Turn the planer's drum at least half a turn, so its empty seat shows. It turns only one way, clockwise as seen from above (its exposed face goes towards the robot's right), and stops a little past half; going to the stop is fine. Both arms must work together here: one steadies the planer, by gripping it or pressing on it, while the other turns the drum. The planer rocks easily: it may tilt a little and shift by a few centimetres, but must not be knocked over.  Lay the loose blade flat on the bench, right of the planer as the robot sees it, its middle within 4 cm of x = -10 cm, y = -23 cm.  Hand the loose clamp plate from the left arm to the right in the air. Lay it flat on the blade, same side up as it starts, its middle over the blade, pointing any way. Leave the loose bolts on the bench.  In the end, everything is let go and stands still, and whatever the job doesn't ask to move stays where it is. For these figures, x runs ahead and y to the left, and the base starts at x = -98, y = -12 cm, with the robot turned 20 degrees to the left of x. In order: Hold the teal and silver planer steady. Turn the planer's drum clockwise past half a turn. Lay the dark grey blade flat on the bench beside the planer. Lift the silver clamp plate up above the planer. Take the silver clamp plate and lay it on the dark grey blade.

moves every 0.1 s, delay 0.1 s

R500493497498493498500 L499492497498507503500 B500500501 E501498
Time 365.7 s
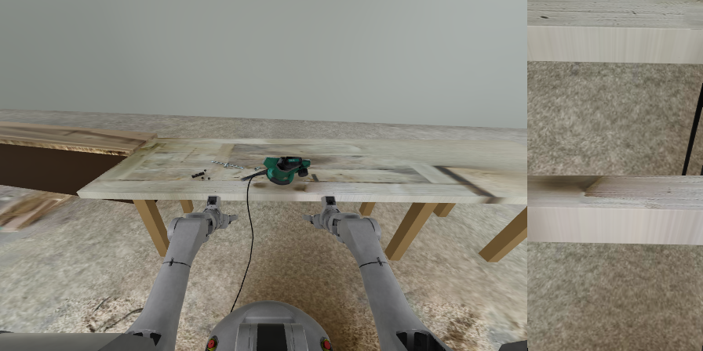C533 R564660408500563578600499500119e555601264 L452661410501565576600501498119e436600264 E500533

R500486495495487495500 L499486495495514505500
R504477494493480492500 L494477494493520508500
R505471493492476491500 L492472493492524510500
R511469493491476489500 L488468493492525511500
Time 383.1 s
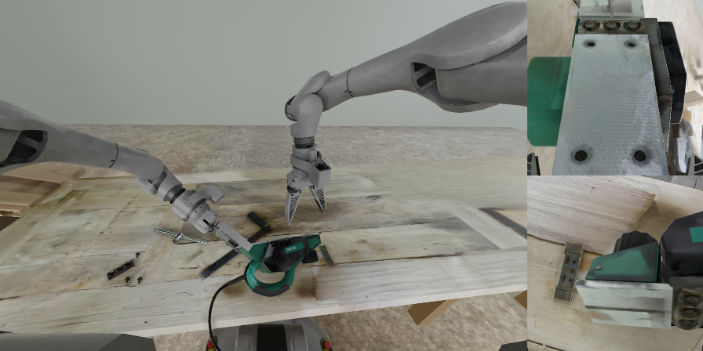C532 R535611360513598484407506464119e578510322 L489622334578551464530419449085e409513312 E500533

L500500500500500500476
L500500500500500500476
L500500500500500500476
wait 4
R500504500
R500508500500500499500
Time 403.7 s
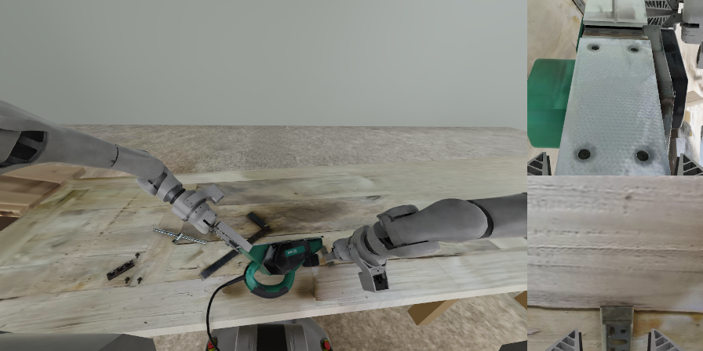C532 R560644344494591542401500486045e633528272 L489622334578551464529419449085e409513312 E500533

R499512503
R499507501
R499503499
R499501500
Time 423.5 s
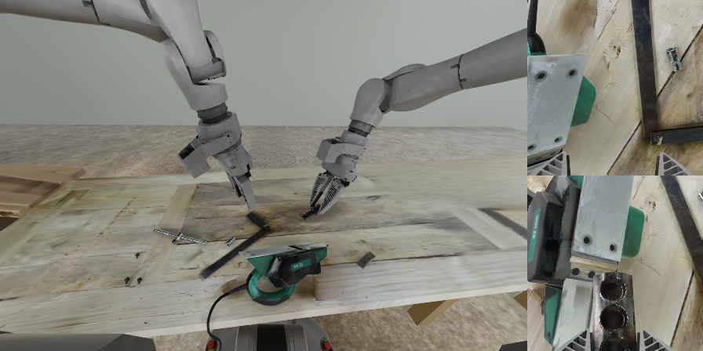C532 R550600358463591481457502590030e615500299 L488586348520597513445500583059e414472295 E500533

R554511504499509507490 L495498499e502489490
R553519504499509507490 L502496502
R552528501498509506490 L502497502
R548537499498507505490
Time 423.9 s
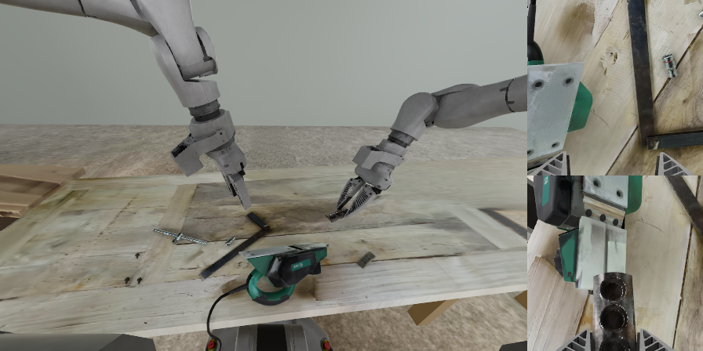C532 R572606360454587485469499595030e624509291 L486585347520597513445500583059e414470292 E500533

R545543499498506504490 Le505491495
R540549497498505503490 Le507489494
R534552498498505503490 L502497503
R528551498498505504490
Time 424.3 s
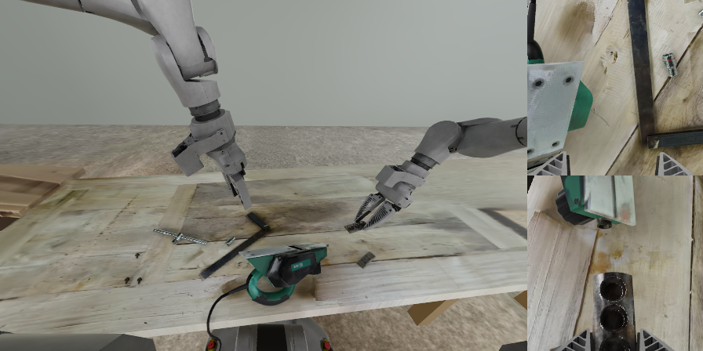C532 R589623360449585488476499597030e625523290 L487585347521597513445500584059e415468291 E500533

R526550496498504503490 L499502500
R520541495498503502490 L498501500e506491494
R514532495498502502490 Le507489493
R505518497 L502497502
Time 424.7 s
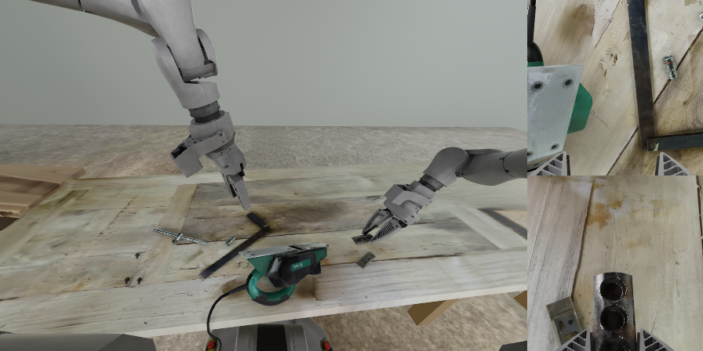C532 R599638361446584490482500598030e623536293 L487585348520597513445500583059e416467291 E500533

R500510496
R495501500
R495499502
R496499502
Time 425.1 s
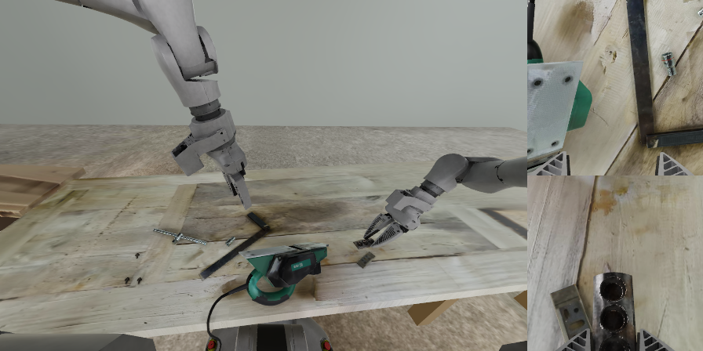C532 R599640359446583488481502598030e621540293 L487585348520597513445500584059e417466290 E500533

R497499502
hold
hold
hold
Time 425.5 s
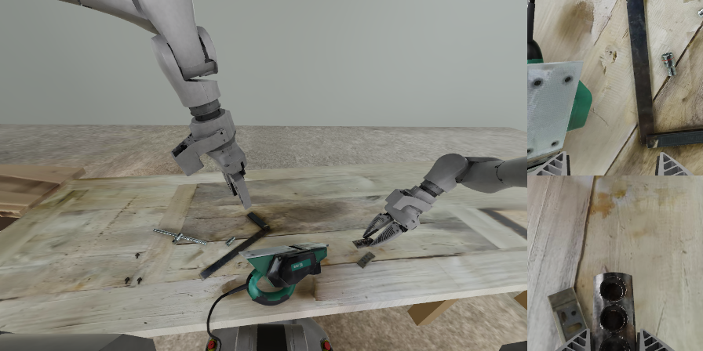C532 R599640359445583489481501598030e622540292 L487585348520597513445500583059e417466290 E500533

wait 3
R502505491
R504510481
R508511476
R507510478
R505511487
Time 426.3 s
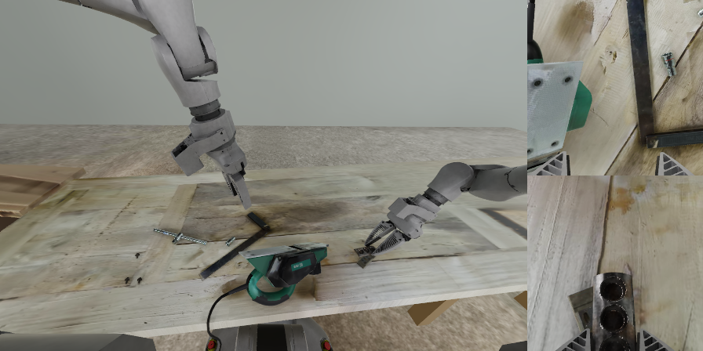C532 R599645351445583489481501598030e625539289 L487585348520597513445500583059e417466290 E500533

R504512494
R503511497
R502509498
R501505500
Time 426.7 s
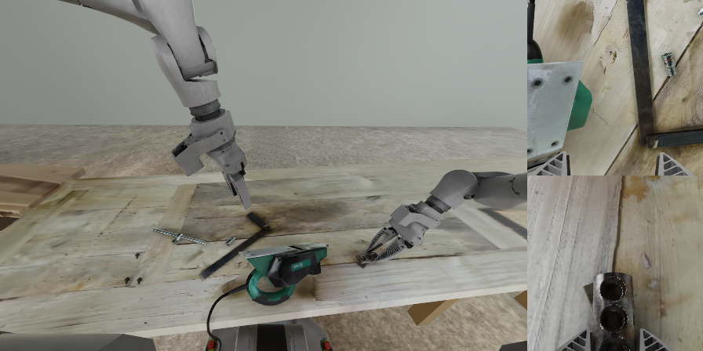C532 R600648350445583489481501598030e625540288 L487585348520597513445500583059e417466290 E500533

R501504500
R501502500
hold
hold
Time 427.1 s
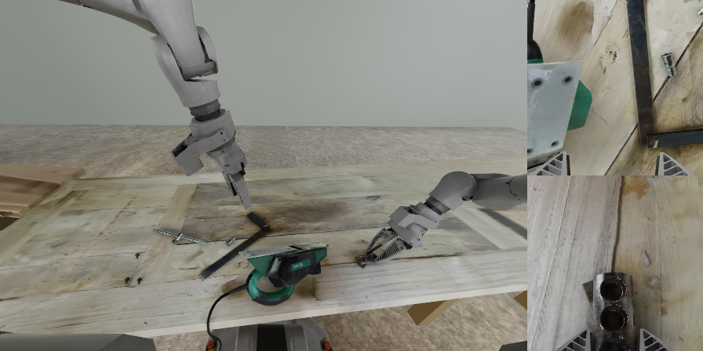C532 R600649350445583489481501598030e625541288 L487585348520597513445500583059e417466290 E500533

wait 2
R501501500500500500516
R501501500500500500517
R501497500499500500518
R501493500499500500509
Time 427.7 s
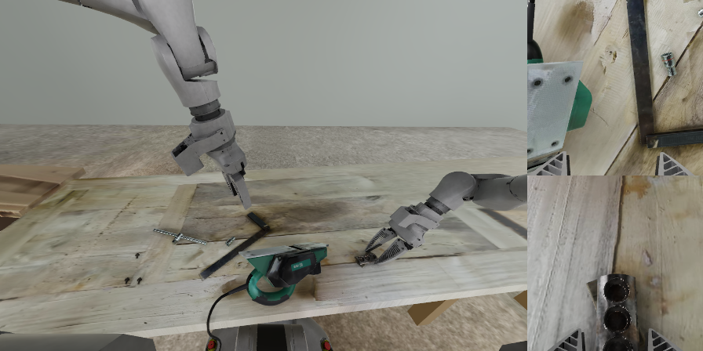C532 R600649350445583488481501598046e625539288 L487585348520597513445500583059e417466290 E500533

R505474502500501500514
R509457504500501499512e510470491
R515447507501500499507
R517444509
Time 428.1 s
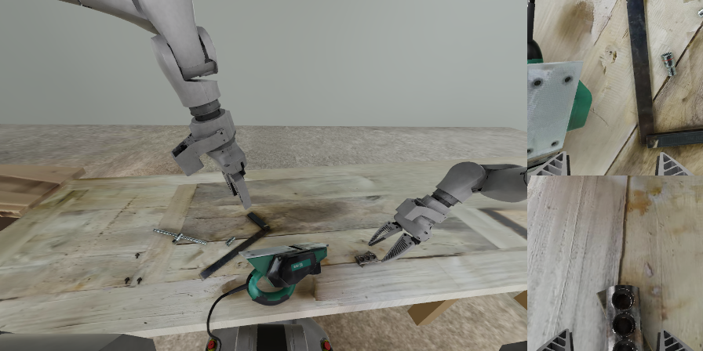C532 R603636349445583487480502598059e627534286 L487585348520597513445500583059e417466290 E500533

R514459507
R509473507
R505487503
R503494503
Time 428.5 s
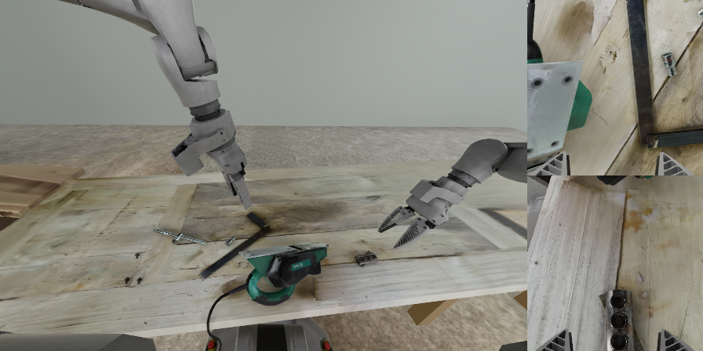C532 R607625351445583488480501598059e628529284 L487585348520597513445500583059e417466290 E500533

R501498502
R501499501
R501499501
R501499501
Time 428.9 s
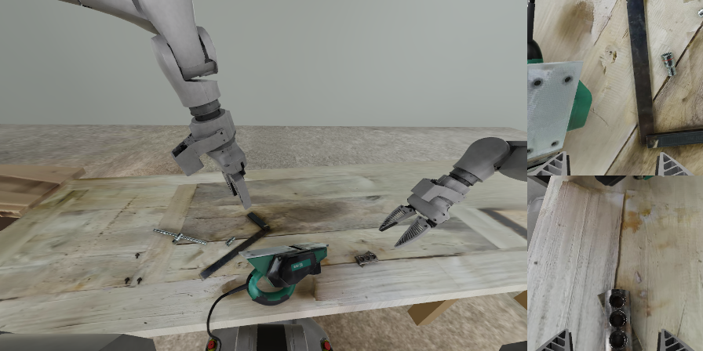C532 R607624351445583488480501598059e629529284 L487585348520597513445500583059e417466290 E500533

hold
hold
hold
hold
